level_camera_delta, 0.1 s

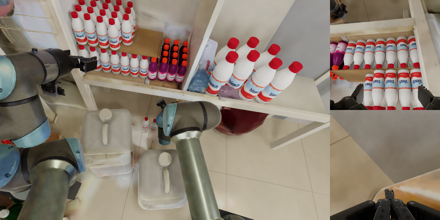R 204 1079 643, 30 61 73, 72 -65 25, 0. L -209 488 451, 22 57 79, -97 3 24, 88. Camera 1201, 12 87 48, 99 -14 0

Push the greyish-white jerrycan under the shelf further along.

R509497503501501500501
